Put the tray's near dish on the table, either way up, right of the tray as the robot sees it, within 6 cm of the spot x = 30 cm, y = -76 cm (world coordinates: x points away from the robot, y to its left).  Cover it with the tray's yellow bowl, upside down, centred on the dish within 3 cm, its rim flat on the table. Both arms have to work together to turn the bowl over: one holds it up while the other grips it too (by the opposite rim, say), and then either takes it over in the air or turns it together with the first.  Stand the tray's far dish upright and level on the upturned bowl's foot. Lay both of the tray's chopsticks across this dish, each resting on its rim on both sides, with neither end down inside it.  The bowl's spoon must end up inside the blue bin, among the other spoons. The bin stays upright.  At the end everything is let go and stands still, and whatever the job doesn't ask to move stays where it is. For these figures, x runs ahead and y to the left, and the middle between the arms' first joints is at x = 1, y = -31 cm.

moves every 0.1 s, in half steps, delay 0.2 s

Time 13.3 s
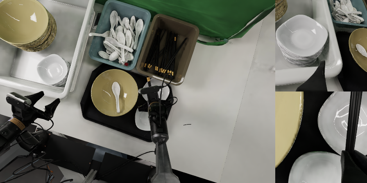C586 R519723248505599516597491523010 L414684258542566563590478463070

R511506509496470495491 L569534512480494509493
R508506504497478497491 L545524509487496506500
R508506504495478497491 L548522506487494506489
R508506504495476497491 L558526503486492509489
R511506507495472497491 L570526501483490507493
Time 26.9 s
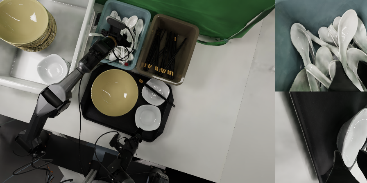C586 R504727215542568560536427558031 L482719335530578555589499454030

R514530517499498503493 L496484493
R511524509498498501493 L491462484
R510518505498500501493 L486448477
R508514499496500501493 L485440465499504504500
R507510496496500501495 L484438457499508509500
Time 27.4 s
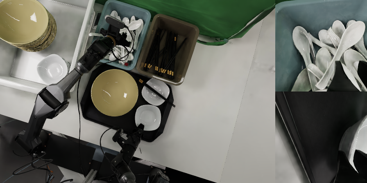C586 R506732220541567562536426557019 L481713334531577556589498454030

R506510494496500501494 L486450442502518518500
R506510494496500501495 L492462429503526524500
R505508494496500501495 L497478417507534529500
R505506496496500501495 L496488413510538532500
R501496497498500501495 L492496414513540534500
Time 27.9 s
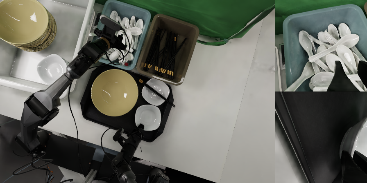C586 R507733220541568561536426557007 L479699326532577555585504447030

R501488497 L492498416514542531500
R501470497 L491496417515542529505
R504452499 L488496416515542529505
R518430505504506501506 L484488417517542526500
R535416510510512499500 L483484419517540526500
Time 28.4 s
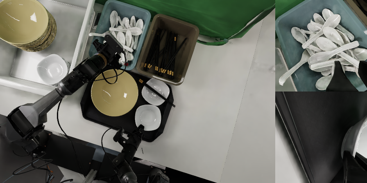C586 R507731219540569560536428559003 L476696309531579553565523427033

R535430510512512498500 L487486439512532519500
R545434509512516498500 L488486447512528517500
R553432508512518498500 L486488448512526517500
R564426509515522500500 L484486442514528519500
R548444506510516499500 L491490459511522513500
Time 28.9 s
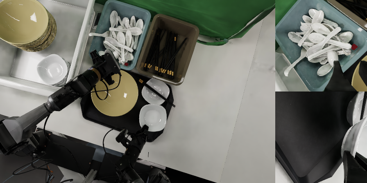C586 R513719220543566561540425553003 L473691295533579552544536418034

R552450500510518499500 L489492459511522513500
R562450497508522499500 L487494454511524515500
R576444495510526499500 L484494444512528517500
R557456495508520498500 L489496459511522513500
R559470494504522499500 L489504457509522516505
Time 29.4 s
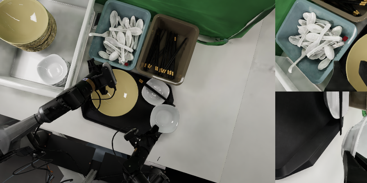C586 R524710221551562560546422542003 L471687286535578552528545415034

R570482495503526501500 L486512450510526518505
R577486497503530501500 L485514446510528520500
R571506500499528503500 L484520444512528519500
R564526505495524504500 L487526445512530519500
R562540510491522505500 L487530445510530520500
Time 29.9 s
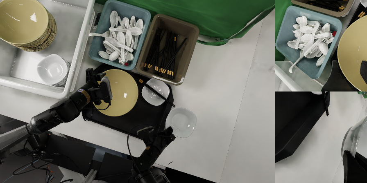C586 R539707219562561549552421532003 L468686276536578551510551415038

R564548509490520503500 L486534448510530520500
R566550509490520503500 L486538448510530518500
R568548508492522502500 L484540449510530518500
R544530507497514503500 L491530465507522515500
R550520507499514503500 L490532468507522515500
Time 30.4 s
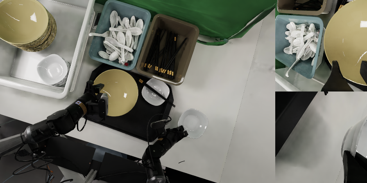C586 R553716219568566532560424527003 L465691265538579549489556418038

R563516507500518500500 L486536462507526517500
R578518509498522501500 L481544454510530518500
R555508514502514499500 L487534466507522515500
R550516513503512501500 L484540461507526517500
R550524513503512501500 L478546457507530517500
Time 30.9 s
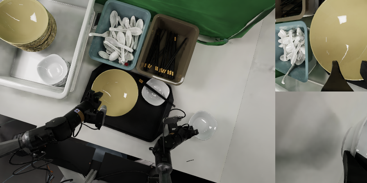C586 R565723218571568519564427522003 L462697257538580546472557423039

R548524512501512502500 L477548455507530517500
R531520513503508501500 L479544460507526517500
R519516513 L481536466507524515500
R511514513 L483532472506522513500
R509510514 L484528476506518511500
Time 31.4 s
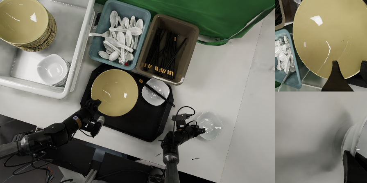C586 R573729218571570512567428518003 L459704249538582542455557431039

R507508510 L488524481505516509500
R506504506 L491520484505514509500
R504504505 L491520486504512507500
R503504503 L491520486504512507500
R503506503 L489520487504512507500
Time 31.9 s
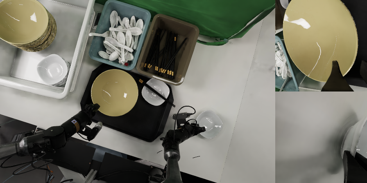C586 R574732219571570513568428517003 L456708245539583541447556436039

R503506503 L489520487504512507500
L493516490504508507500
L496512493502506508500
L497508497502504506500
L495508497502504506500
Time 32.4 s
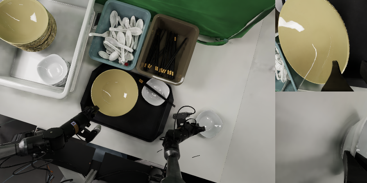C586 R574733220571569514567428516003 L455710243539583540443556440039

L495508497502504506500
L495510497
L497508497
L496508499
L496508499
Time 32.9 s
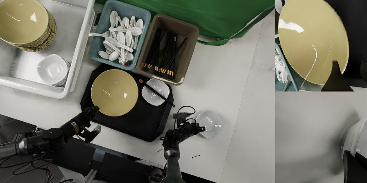C586 R574734220571569514567428516003 L455710243539583540442556441039

L496508501
L496506501
L496504501
L498502501
hold
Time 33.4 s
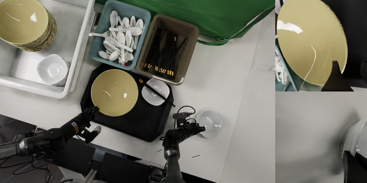C586 R574734220571569514567428516003 L455711243539583540441555442039

hold
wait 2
R499500498500502500515 L503504503
R499500498500502500515 L506510506
R496492499500502500513 L513524515500498500488
R492484501502500499505 L519534521499498498488
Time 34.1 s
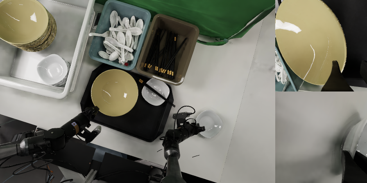C586 R574734220571569513567428517013 L455711243537584540440555442039

R480472498502500499511 L524542524499498496486
R472460498504500499509 L525542526499500496492
R464442507508498499509 L521532521499500496495
R460428513511498501505 L517522515
R464416524518496503500 L513512507
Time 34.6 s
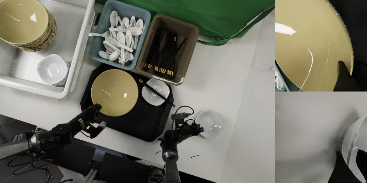C586 R571731219570570513568428516030 L458719247535584541438554442021

R468408533523496505500 L509504503498498494500
R472406538525496507500 L507500502498498494500
R477406539525496507500 L504498501
R480404536525496507500 L504500501
R482402535525496507500 L504500501
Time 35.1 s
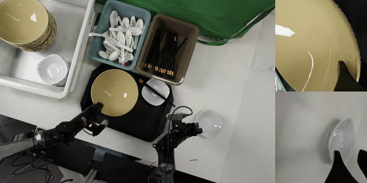C586 R565717223568570522570429510033 L459721248536584541439554442021

R488426527518496505500
R489424524518496505507 L502500499499500498479
R491416524521494506507 L500500500500500500479
R492400528525494507500 L500500500500500500492
R492422521520496504500
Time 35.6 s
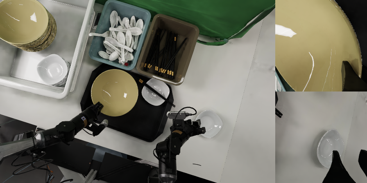C586 R562703228565570531573431503038 L460721248537584540440555442005

R495420518520496504500
R495412516523496505500
R494396521525494505500
R495418516520494504500
R494418514522494504500 L499492498
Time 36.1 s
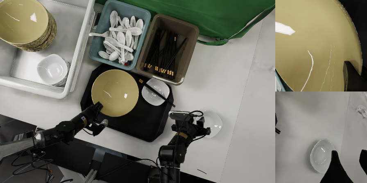C586 R561688232561568541575434497040 L460721248537584540440555442003

R492410513525492505500 L499486498
R490394516527490506500 L499480498
R492414513522492504500 L499480498
R490398514527490504505 L498454494
R486376515532490507505 L496428489
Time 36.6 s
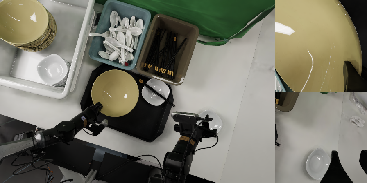C586 R560674235556565551578438493040 L459721248536584540439554442003

R486352515536488508500 L500404485500498494497
R483348514538486507500 L505392484501500491497
R485378507531488505500 L510406486501500489497
R487406504524490503500 L509424489501500491497
R491440499515494502500 L508448493501500491497
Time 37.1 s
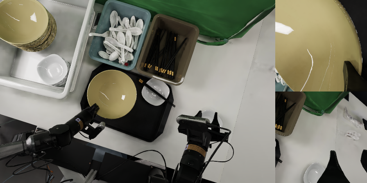C586 R558653239549558565582445487044 L457711246533585540438552441003

R495460497510496499500 L509462495501500491497
R496474499508498498500 L512468498501500489497
R497476499508498498500 L514468498501500489497
R497476499508498498500 L514468498501500489497
R497476499508498498500 L515468500501500489497
